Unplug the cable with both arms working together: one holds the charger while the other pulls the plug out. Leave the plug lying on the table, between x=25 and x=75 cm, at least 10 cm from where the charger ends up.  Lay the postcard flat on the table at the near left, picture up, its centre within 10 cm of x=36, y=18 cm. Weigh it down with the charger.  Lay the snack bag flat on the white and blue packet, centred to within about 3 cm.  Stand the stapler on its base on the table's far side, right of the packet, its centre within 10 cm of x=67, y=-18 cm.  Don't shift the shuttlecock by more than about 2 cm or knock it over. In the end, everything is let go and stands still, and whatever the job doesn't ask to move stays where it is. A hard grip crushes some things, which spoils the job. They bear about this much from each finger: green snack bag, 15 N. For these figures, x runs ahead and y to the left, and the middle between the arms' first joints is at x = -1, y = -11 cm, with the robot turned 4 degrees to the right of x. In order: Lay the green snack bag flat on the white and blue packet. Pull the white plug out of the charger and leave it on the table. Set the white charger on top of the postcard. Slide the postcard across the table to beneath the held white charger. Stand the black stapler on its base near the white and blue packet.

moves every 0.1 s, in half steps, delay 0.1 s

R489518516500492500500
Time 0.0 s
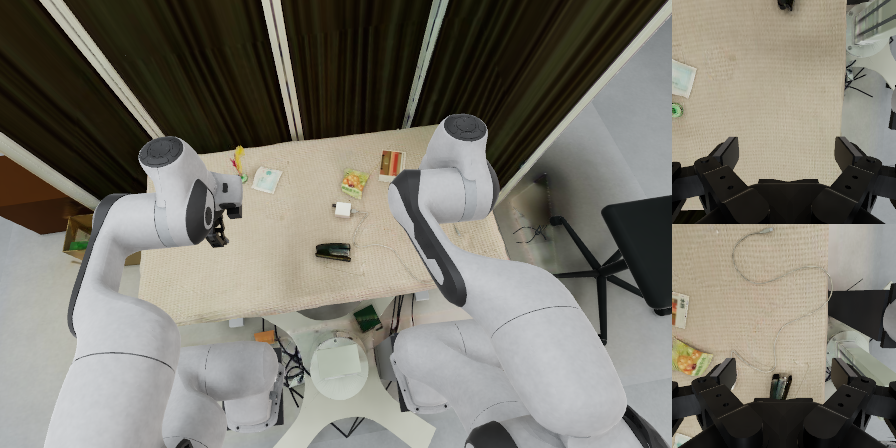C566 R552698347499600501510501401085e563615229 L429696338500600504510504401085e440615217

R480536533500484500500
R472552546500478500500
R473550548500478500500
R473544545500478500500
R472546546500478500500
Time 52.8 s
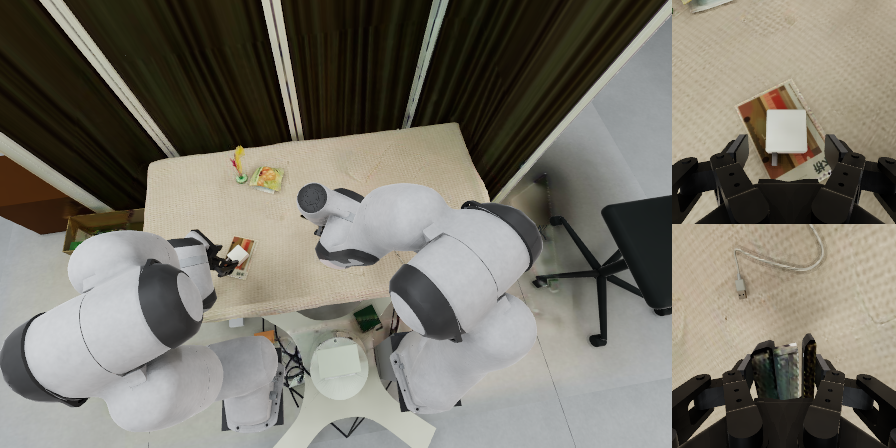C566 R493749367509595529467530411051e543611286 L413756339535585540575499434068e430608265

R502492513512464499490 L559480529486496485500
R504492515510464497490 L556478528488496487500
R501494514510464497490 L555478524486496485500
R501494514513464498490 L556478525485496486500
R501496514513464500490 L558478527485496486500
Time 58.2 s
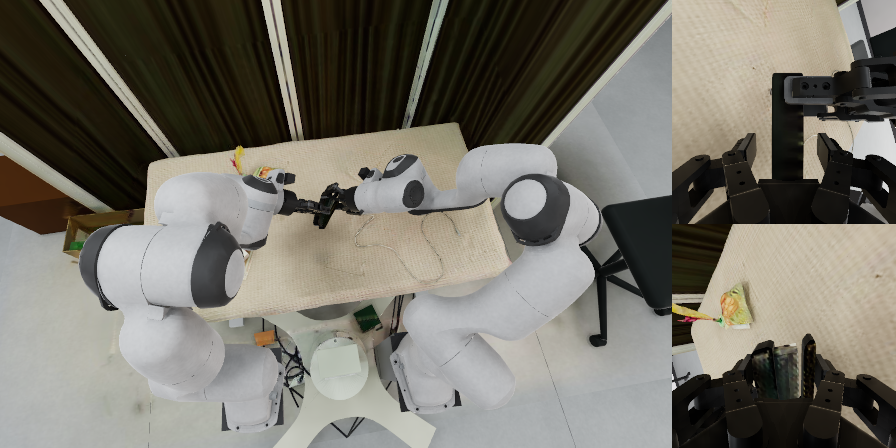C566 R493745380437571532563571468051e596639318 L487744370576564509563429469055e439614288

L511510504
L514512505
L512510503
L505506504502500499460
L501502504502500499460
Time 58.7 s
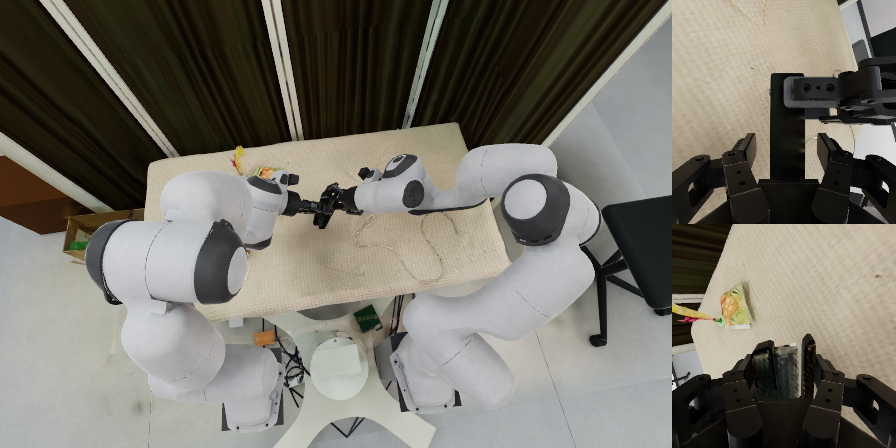C566 R493745380437571532563571468051e596639318 L490746370576564509563429469053e440615290

L500502503502500499460
L501502502500500500460
L501502502500500500468
L501502502500500500474
L501502502500500500474
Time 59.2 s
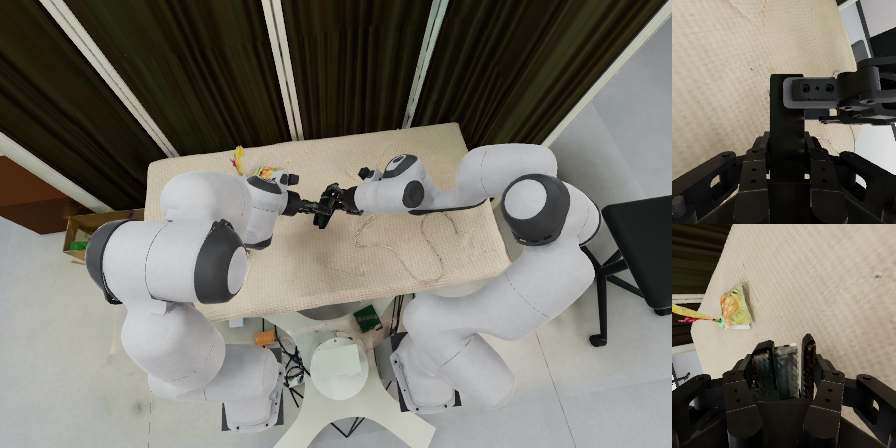C566 R493745380437571532563571468051e596639318 L490746370576564509563429468026e440615290

L501502502500500500474
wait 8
R499498498500500500522
R499498498500500500522
R499498498500500500522
R502502503500500500516
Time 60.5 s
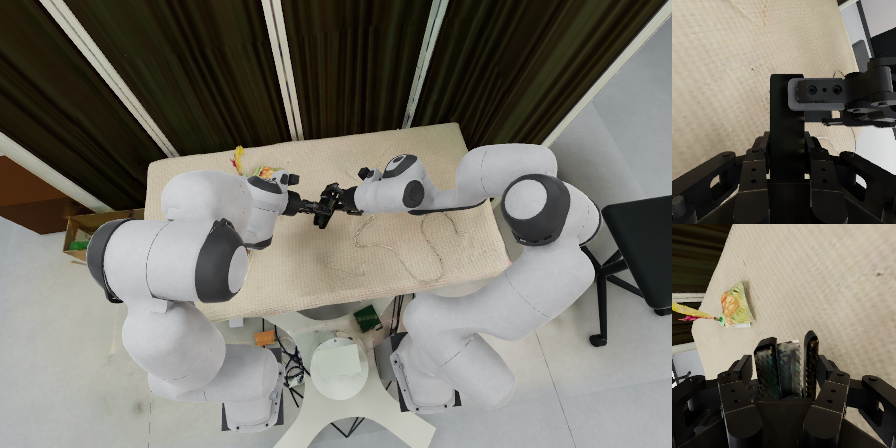C566 R493744379436570531563571469062e596639318 L490746370576564509563429469026e440615290

R506506505500500497507 L500496500
R505504504 L500496500
hold
R503502500
R504504502
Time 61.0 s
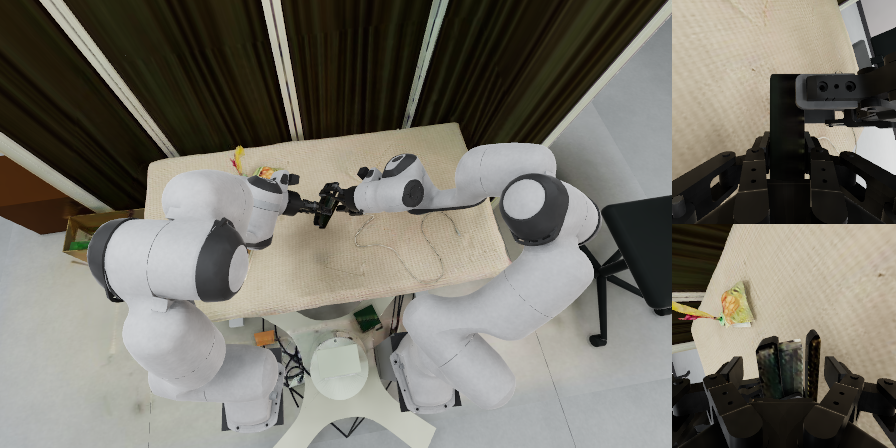C566 R493744379437571531564571469073e596638318 L490747371576564509563429468026e440616291

R504504502
R504504502
R504502502
R520486493
R535466486
R550452480
R552454479
R550464477 L501506524504500509490
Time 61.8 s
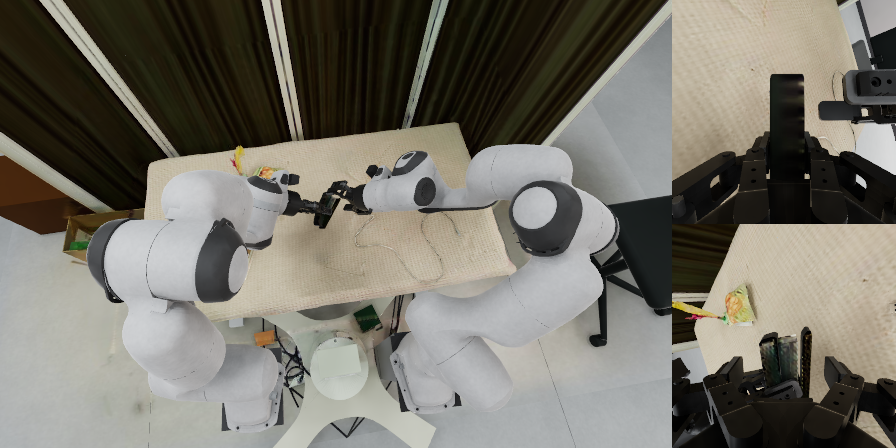C566 R500737377437571531564571469073e597633311 L490746371576564509563429468026e440616291

R554468479 L500512550509500518490
R563472481 L505518571512500526490
R563476481 L507522570512500526490
R564480479 L501522569512500526490
R563480481 L501518569512500526490
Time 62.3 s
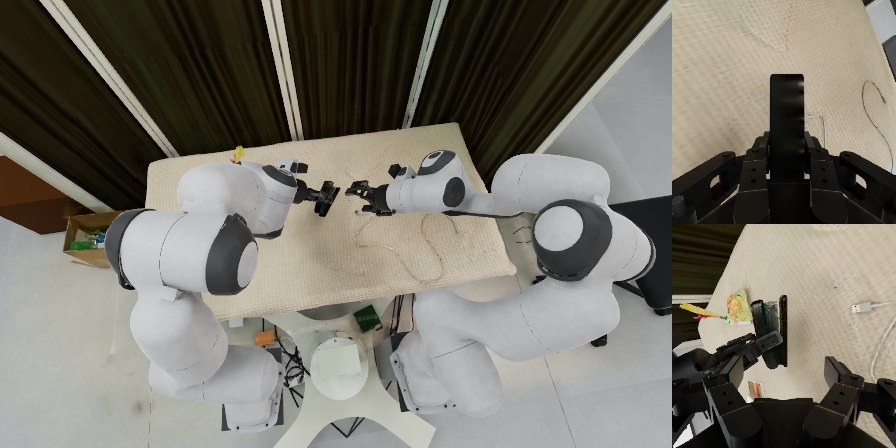C566 R514730372437571531563571469073e601626298 L490749384564575516574445462026e443619295

R564480482 L502518573512500526490
R564480482 L504520572512500526490
R557482483 L503520570512500526490
R552484483e490482467 L501520572513498528490
R528494491e490486483 L501518572513498528490
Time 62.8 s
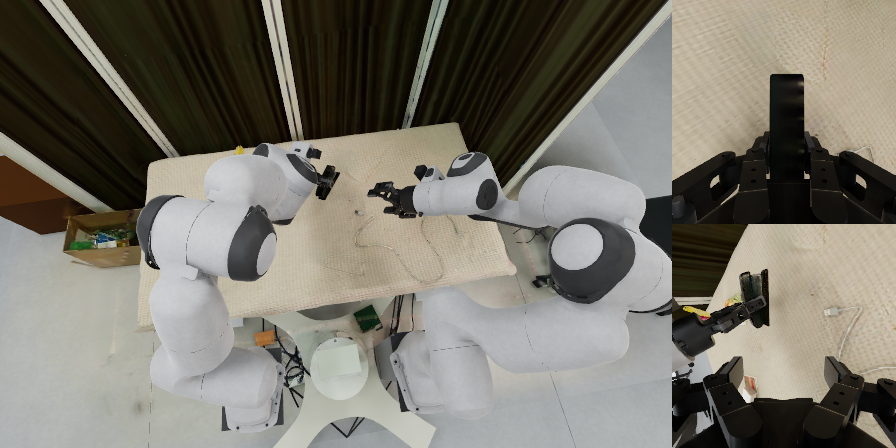C566 R530724368437571531563571469073e603623288 L490753402546585525584467457026e450625303

R508500497 L503520570512500526490
R494504499 L501520572512500526490
L500518570511500524490
R504502502 L502512543508500517490
L503518530504500512490
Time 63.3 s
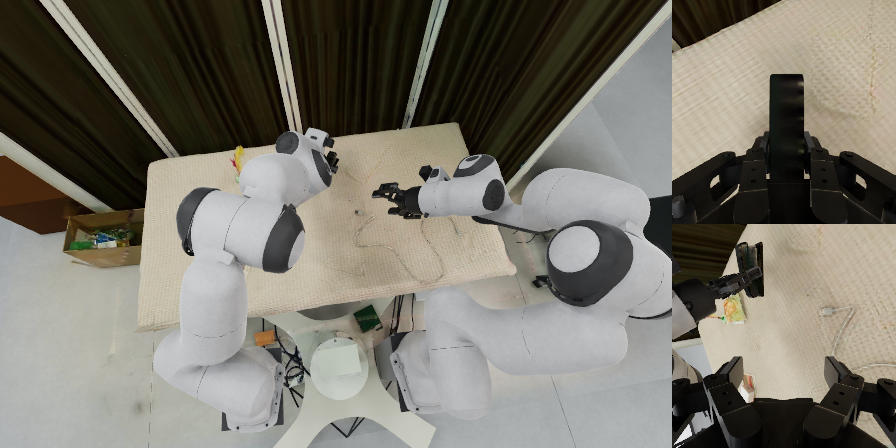C566 R532724367437571531564570469073e602621286 L491758418527590534589491455026e459634310

L496524525506500511490
L500528530506500511490
L504524522506500508490
L502516513
L500514507
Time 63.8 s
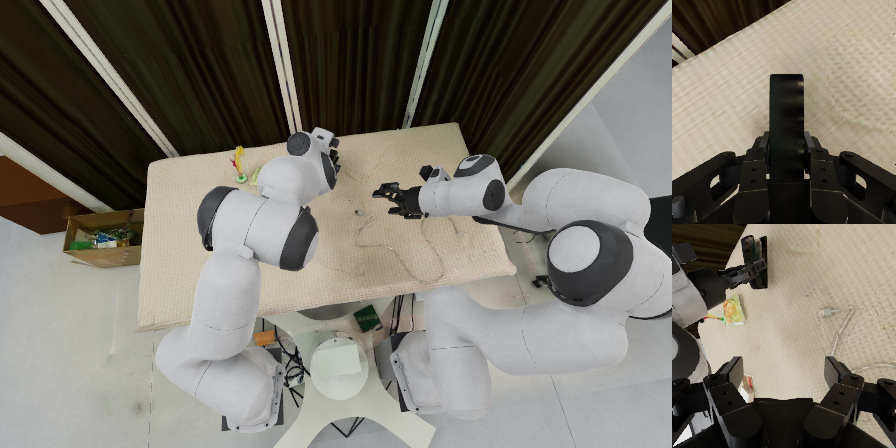C566 R532724367437571531564570469073e602621286 L491763423520591538589499455026e465640313

L501518504
L502514506
L502514506
L501514504
L502514503
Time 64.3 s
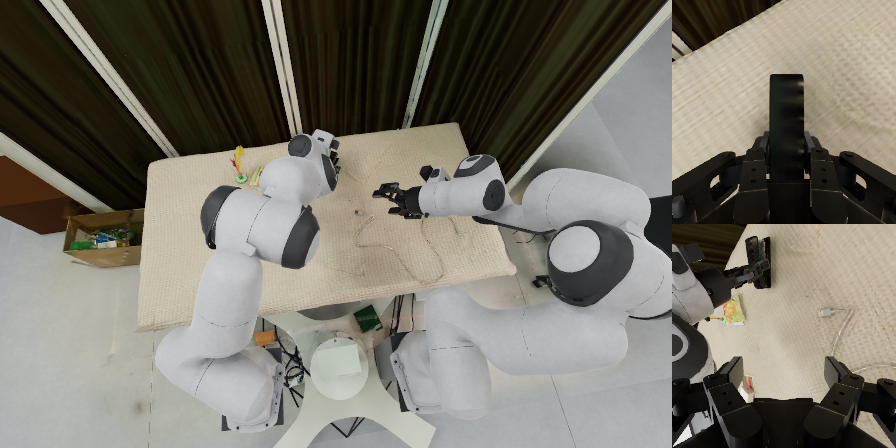C566 R532724367437571531564570469073e602621286 L491766424519591538589500455026e465642314

L502508503
L502502503
hold
hold
hold
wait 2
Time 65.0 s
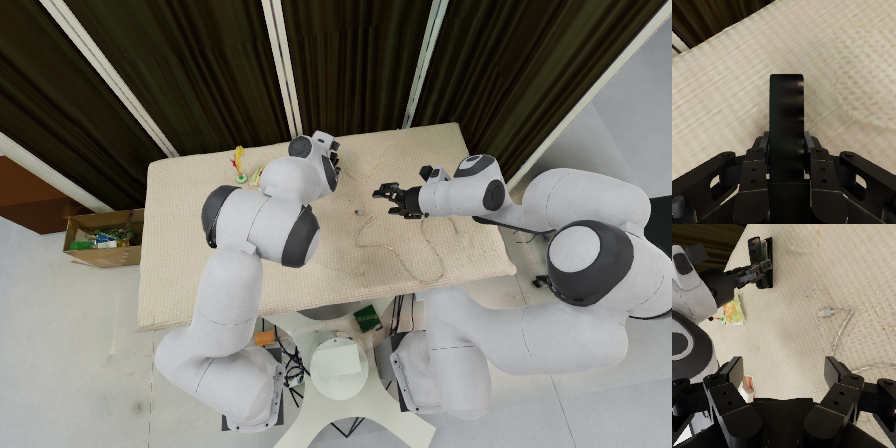C566 R532724367437571531564570469073e602622286 L491768424519591538589500455026e465643315

hold
L501500502500500500534
L501500502500500500534
L501500502500500500534
L502502499500500500526
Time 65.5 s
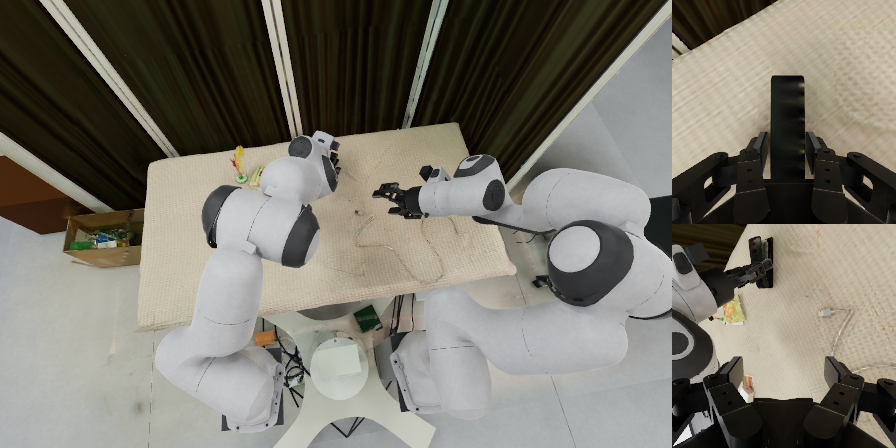C566 R532724367437571531564570469073e602622286 L491767424519590538589500455039e465643315

L500502497498500501516
L500500500500500500507
L500500500
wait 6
L494476489
L490452480
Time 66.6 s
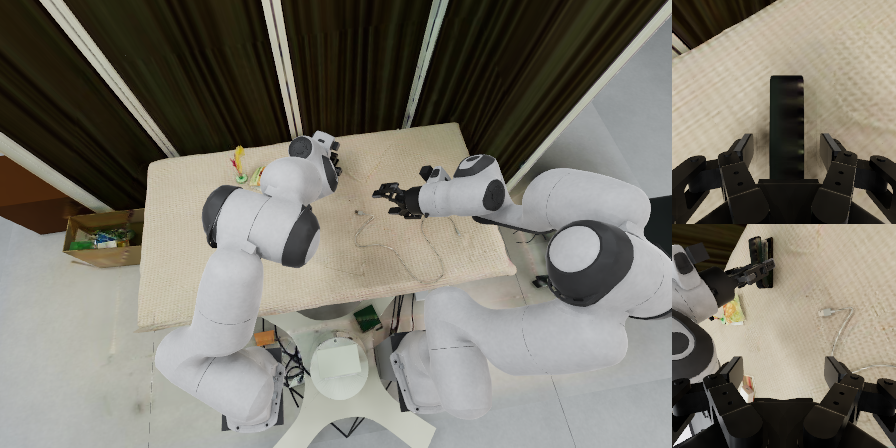C566 R532724367437571531564570469073e602622286 L491767424519590538589500455060e465642314

L487430472
L487430472
L489434478
L491432482
L495436486
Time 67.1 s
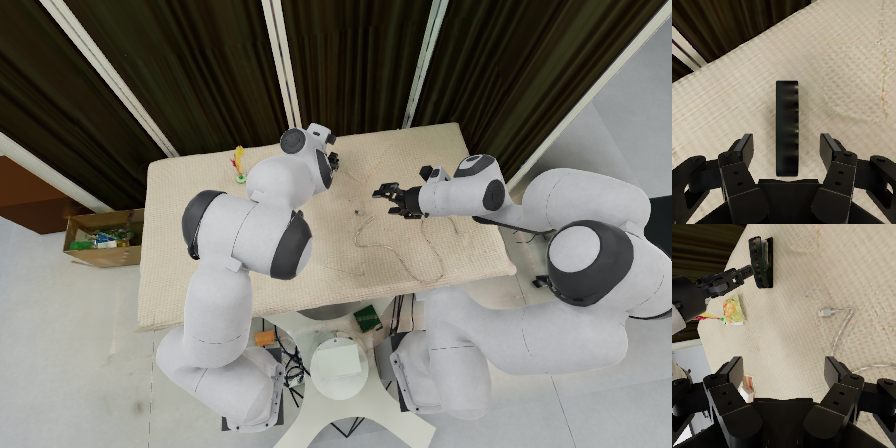C566 R532724367437571531564570469073e602622286 L488751420520590539589500455060e462631306

L495442486
L496472491
L498492494
L499506498
hold
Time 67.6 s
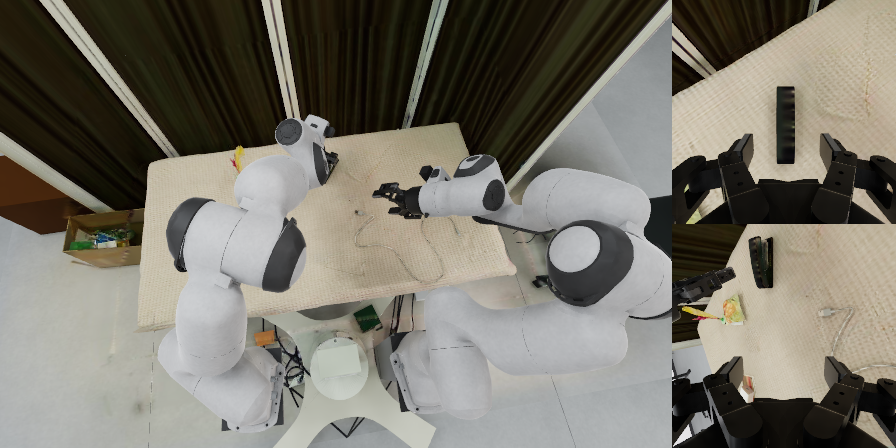C566 R532724367437571531564570469073e602622286 L487742418520590538589500455060e460626300

hold
hold
hold
hold
hold
hold
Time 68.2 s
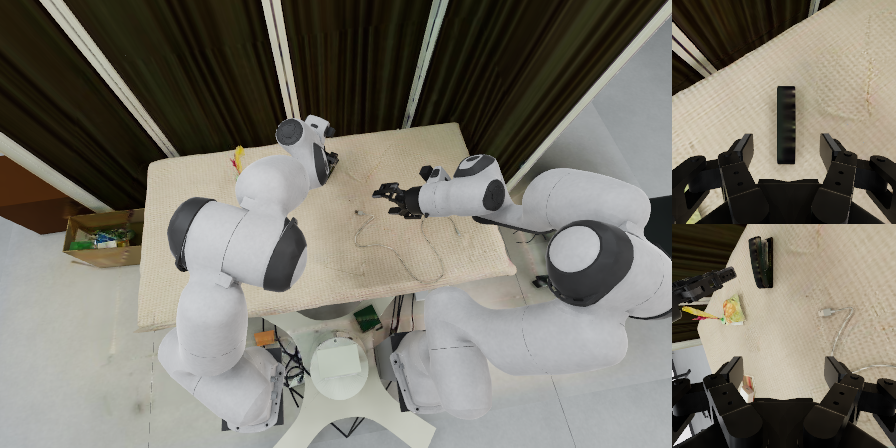C566 R532724367437571531564570469073e602622286 L487742418519590538589500455060e461626300

hold
hold
hold
hold
hold
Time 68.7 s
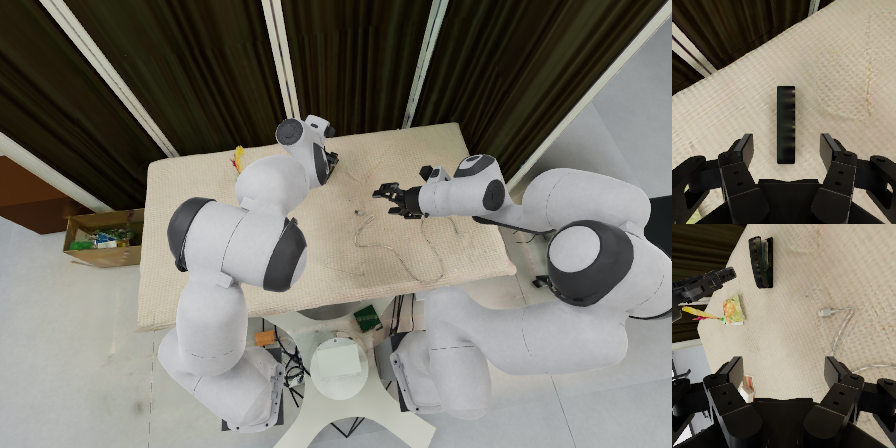C566 R532724367437571531564570469073e602622286 L487742418519590538589500455060e461626300

hold
hold
hold
hold
hold
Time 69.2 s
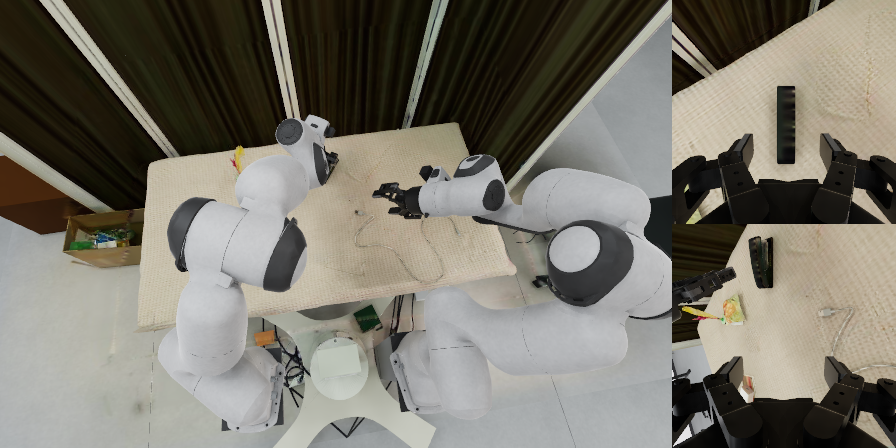C566 R532724367437571531564570469073e602622286 L487742418519590538589500455060e461626300

done
